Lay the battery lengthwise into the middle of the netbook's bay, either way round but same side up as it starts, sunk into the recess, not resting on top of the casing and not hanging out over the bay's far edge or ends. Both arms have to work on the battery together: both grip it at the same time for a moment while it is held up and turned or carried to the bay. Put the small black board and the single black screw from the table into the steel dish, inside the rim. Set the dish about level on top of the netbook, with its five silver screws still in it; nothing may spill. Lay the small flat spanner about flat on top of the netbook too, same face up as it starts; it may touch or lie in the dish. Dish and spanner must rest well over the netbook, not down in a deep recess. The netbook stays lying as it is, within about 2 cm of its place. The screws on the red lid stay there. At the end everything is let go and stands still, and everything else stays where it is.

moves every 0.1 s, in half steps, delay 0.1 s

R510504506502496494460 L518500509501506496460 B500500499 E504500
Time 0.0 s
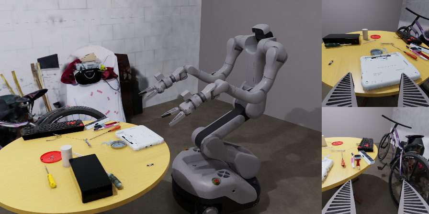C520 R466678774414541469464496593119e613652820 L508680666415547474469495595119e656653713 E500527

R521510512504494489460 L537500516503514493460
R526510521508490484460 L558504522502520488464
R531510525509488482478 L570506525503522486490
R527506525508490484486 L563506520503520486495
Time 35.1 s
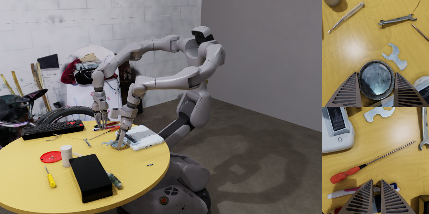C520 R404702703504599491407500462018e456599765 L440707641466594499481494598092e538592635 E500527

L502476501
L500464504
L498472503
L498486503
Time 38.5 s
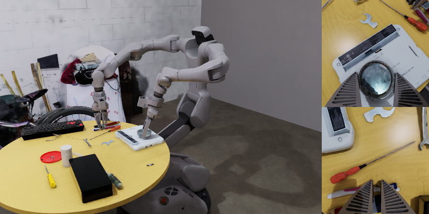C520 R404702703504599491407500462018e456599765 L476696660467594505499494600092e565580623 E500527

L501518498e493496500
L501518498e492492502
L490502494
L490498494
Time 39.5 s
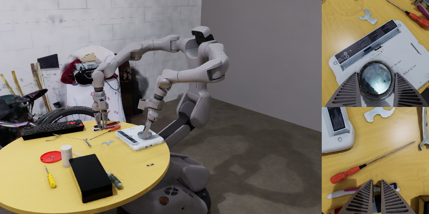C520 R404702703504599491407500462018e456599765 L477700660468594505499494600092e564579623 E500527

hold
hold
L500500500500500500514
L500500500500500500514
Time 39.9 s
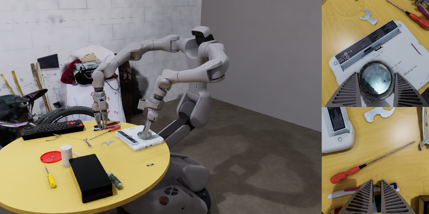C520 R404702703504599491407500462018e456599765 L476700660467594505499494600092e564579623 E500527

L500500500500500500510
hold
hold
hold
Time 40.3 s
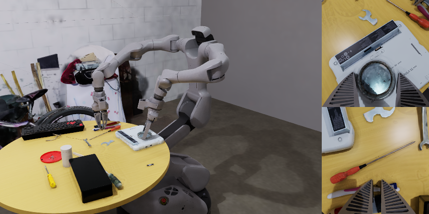C520 R404702703504599491407500462018e456599765 L476700660467594505499494600105e564579623 E500527

hold
L501482498
L500464496
L507462469501514498500
L511470443500528496500
L511482443499520495500
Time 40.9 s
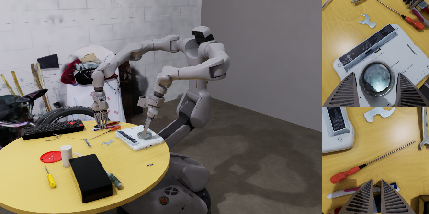C520 R404702703504599491407500462018e456599765 L476694657468594509506493600105e566576623 E500527

L511490443499522495460
L511494435499530495460
L516498447499518495470
L517500449499518495495
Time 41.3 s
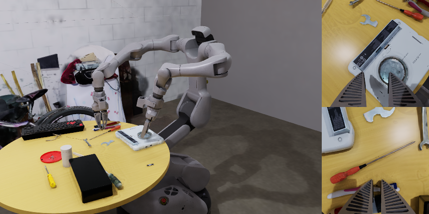C520 R404702703504599491407500462018e456598765 L477692645473595513523493597059e570573622 E500527

L515500437499528495500
Re497488501 L513498452499520495500
Re497488501 L511498451498520496500
R496494495 L510498436498528496500e499476502
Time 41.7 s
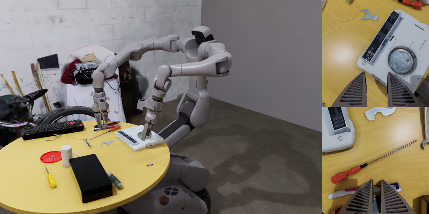C520 R404703703504599491407501462018e455598765 L479692635478596516539494592055e571571622 E500527

L503494453499518497500e499480502
R501506505 L493482449499520502500
R501508503 L504492439498530499500
R502506501 L504494451498520499500
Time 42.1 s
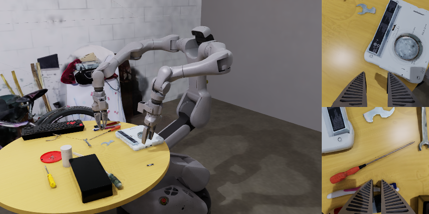C520 R404702702504599490408500462018e455597765 L480692627483597518552493585055e571569623 E500527

R502506501 L499492451498520499500
R505510503 L507498439498530496500
R505510503 L501496452497520498500
R505510503 L501498452498520499500
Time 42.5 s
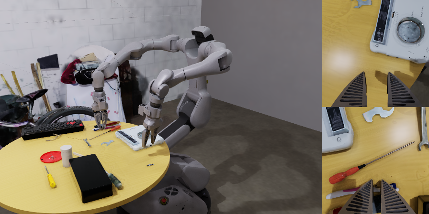C520 R404702702504599490408500462018e455597765 L482692614489597519568493573055e569568623 E500527

R505512503 L509500438497530498500
R505510503 L506502452497520498500
R505510503 L507508457498520499500
R505510503 L512514442498530496500
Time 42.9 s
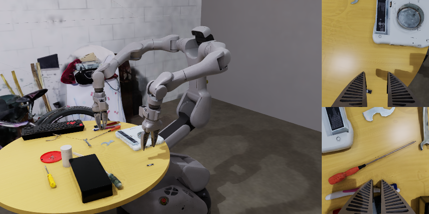C520 R404703702504599490407500462018e455598765 L482691604492598519578494562055e565569624 E500527

R504508505e497492501 L512514453498520496500
R503506507e496490502 L508520463497518498500
R496496500 L508526460497520498500
R499500502 L507522469499514497500e455512513
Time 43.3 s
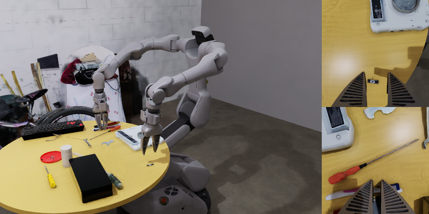C520 R404705703504599491407500462018e455597765 L483694595497598517587494549055e559571625 E500527

L504526481499510497500e459512513
R498500503 L493520484499508502500
R498500503 L496524491499506502500
L501526494
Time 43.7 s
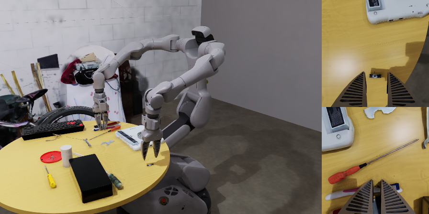C520 R404705704504599491407500462018e455597765 L484698591499599517590494542055e552575627 E500527

L501520494500504500500e472514511
R501502503 L500518496e472510511
R499500502 L488506497
R498500503 L491508499
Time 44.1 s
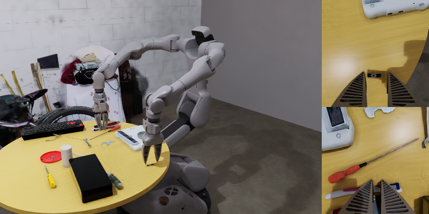C520 R404705704504599491407500462018e455597766 L484703589500599517591494540055e549577628 E500527

L497514501
L499516502
L498510503
L495504504
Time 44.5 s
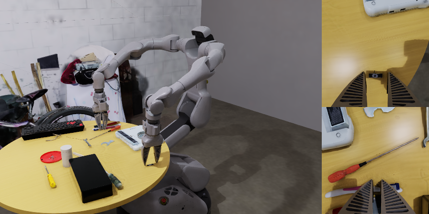C520 R404705704504599491407500462018e455597766 L484704589499599516591494540055e548578629 E500527

L495502504
L496502502
hold
L496500502
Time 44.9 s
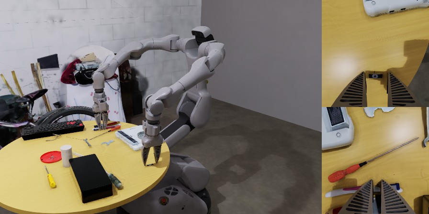C520 R404705704504599491407500462018e455597766 L484705589499599516591494540055e548578629 E500527

hold
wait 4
R499502502
R498502503
R496502502
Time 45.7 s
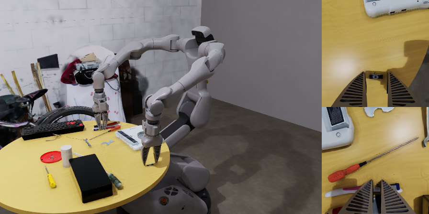C520 R404705705504599491407500462018e455597766 L484705589499599517591494540055e547579629 E500527

R496502502
R499504502
R502508504
R502510504
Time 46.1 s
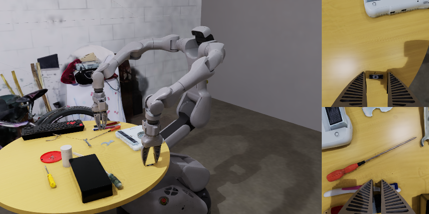C520 R403704705504599490407500462018e455597766 L484705589499599517591494540055e547579629 E500527

R502510504
R504510505
R505512503
R500500500
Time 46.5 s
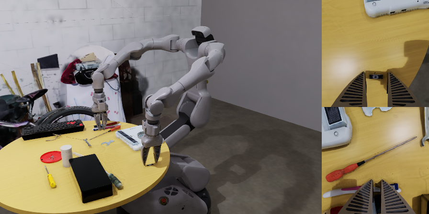C520 R403705705504599490407500462018e455597766 L484705589499599517591494540055e547579629 E500527

hold
hold
R501504503
R501508503500500500495
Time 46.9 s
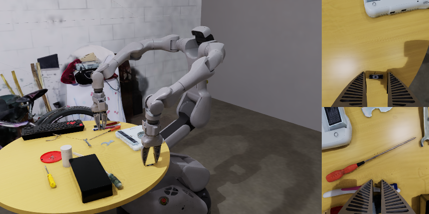C520 R403704704504599490407500462018e455597765 L484705589499599517591494540055e547579629 E500527

R503510502500500500495
R502506501500500500495
R500502500500500500495
R500502500500502500495
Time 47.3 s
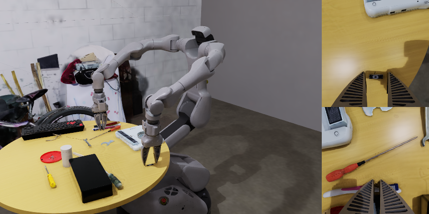C520 R403705705504599490408500462011e455597766 L484705589499599517591494540055e547579629 E500527

R500502500500500500495
hold
hold
hold
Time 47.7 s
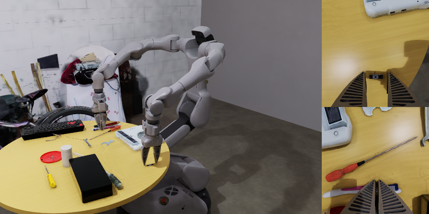C520 R403705705504599490408500462005e455597766 L484705589499599517591494540055e547579629 E500527

R502500501500500500508
hold
hold
R501494498
R502486497
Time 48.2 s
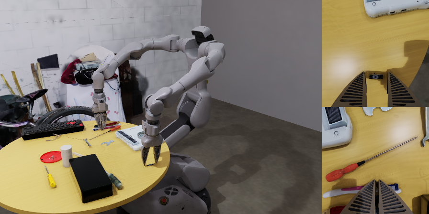C520 R403705705504599490408499462005e455597766 L484705589499599517591494540055e547579629 E500527

R501472494
R500462493
R499472495
R498486496
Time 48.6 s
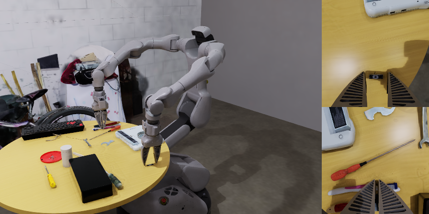C520 R404701704504599490408500462005e454595766 L484705589499599517591494540055e547579629 E500527

R498494499
R499494497
R499494497
R499496497
hold
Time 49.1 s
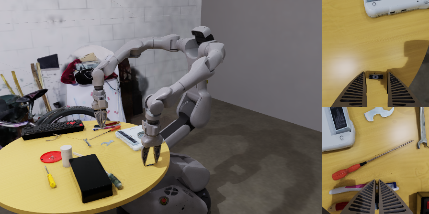C520 R403700704504599490408500462005e454593767 L484705589499599517591494540055e547579629 E500527

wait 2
R508484495
R520470491
R537468481499494502500
R553472471499490502500
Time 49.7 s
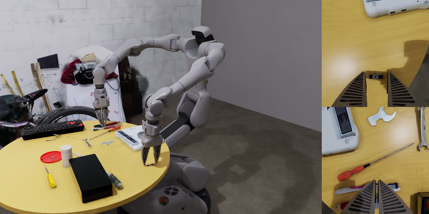C520 R407697703504599491408500461005e453590767 L484705589499599517591494540055e547579629 E500527

R554478472500492500500
R555486470500492500500
R561490469500490500500
R567492466500490500500
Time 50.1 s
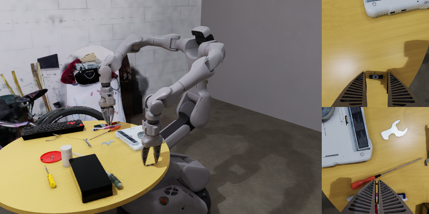C520 R418693697505599491410500456005e453585767 L484705589499599517591494540055e547579629 E500527

R542494476499494502500
R542498476499492502500
R554498472500490500500
R569496467500490500500
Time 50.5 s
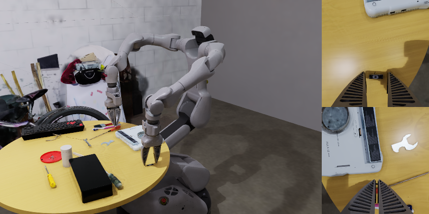C520 R428692692505599491413500451005e453583766 L484705589499599517591494540055e547579629 E500527

R545498476499494502500
R544498477500492500500e506510487
R554498472500492500500e509512482
R572506473501490498500
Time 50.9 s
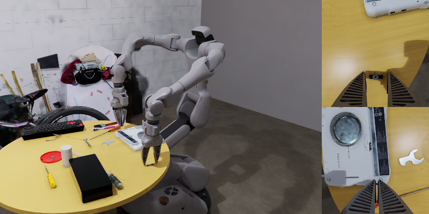C520 R438691686505599491415499447005e455582762 L484705589499599517591494540055e547579629 E500527

R548506482500492500500
R550504479500492500500
R560502473500492500500
R573504467500490500500
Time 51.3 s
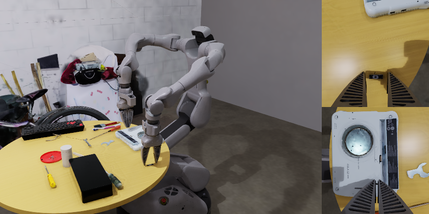C520 R447691683505599491418499443005e456583759 L484705589499599517591494540055e547579629 E500527

R549504481502494501500
R549506481503492499500
R558506474501492498500
R564506471498490499500
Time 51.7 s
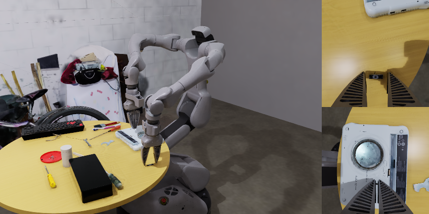C520 R459690677506600492421500438005e460583753 L484705589499599517591494540055e547579629 E500527

R545506480500494500500
R536510487500494500500
R534510486
R532512486501496498500
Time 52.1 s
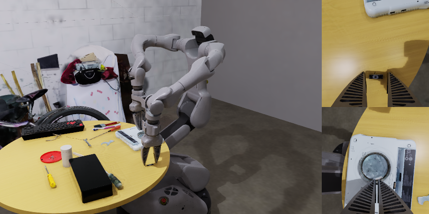C520 R467691673506599492424499435005e463584749 L484705589499599517591494540055e547579629 E500527

R528510489
R521510492
R512508496
R507510497500498500500
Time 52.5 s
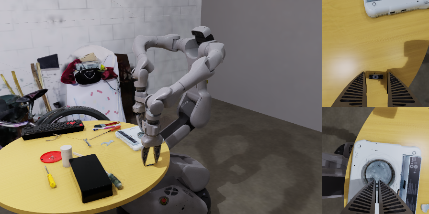C520 R471692671507600493425500434005e465586746 L484705589499599517591494540055e547579629 E500527

R504514498
R504518498
R501520498
R501518498
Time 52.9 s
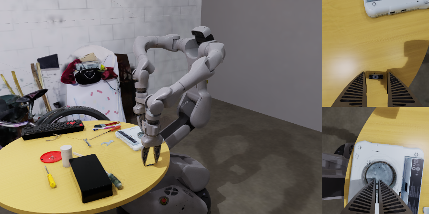C520 R473694671507599493425500433005e465587746 L484705589499599517591494540055e547579629 E500527

R501512498
R499508497
R498506499
R498506499
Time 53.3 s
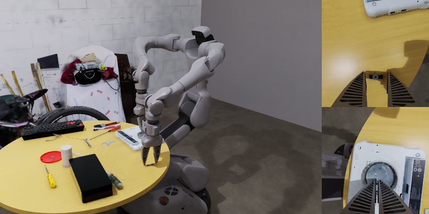C520 R473695670507599493425500433005e466587745 L484705589499599517591494540055e547579629 E500527

R498506499
R500506500
R500504500
hold
hold
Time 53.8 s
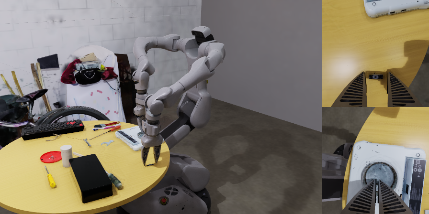C520 R473695670507599493426500433005e466588745 L484705589499599517591494540055e547579629 E500527

hold
R500502500500500500514
R500500500500500500513
R500500500500500500509
hold
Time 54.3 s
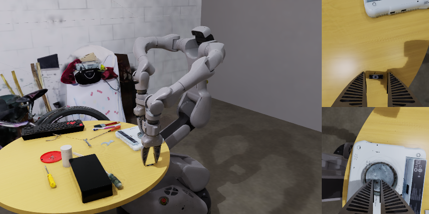C520 R473696670507599493426500433016e466588745 L484705589499599517591494540055e547579629 E500527

hold
hold
R494484499498502499500
R490468497498504499500
R468468488495520497500
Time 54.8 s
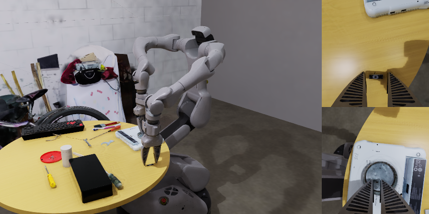C520 R472695670507599492425500433016e465588746 L484705589499599517591494540055e547579629 E500527

R448480482491534495500
R431496482490540494540
R435504484491540492540
R437506485491540492535
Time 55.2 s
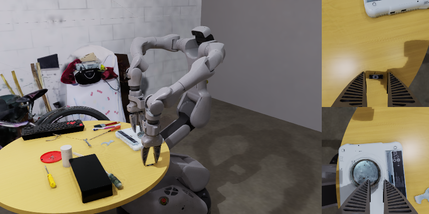C520 R463691667507598484413499451042e463589748 L484705589499599517591494540055e547579629 E500527

R437506485490540494516
R437508485491540495508
R437510488491540495500
R438510486490540497500e500518504
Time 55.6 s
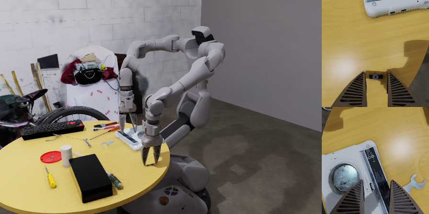C520 R452692663505597476404499473066e463594750 L484705589499599517591494540055e547579629 E500527

R438510486490540497500e500516504
R431504482488538500500
R437506481488538500500
R439512489489540498500
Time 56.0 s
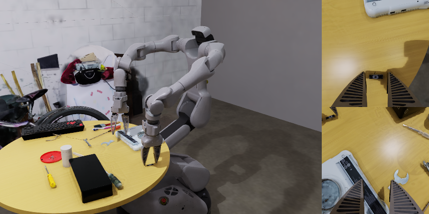C520 R438692658497594467400498503066e464599750 L484705589499599517591494540055e547579629 E500527

R440514487489540498500
R442520488491538499500
R448522485490534501500
R470516489493522500500e507510497
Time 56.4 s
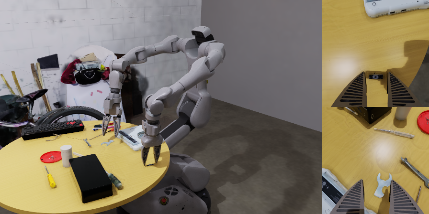C520 R426694655486591462405498530066e466604749 L484705589499599517591494540055e547579629 E500527

R481522493496516500500e506506494
R472518492496514502500
R478518489497512501500
R488520493497510498500
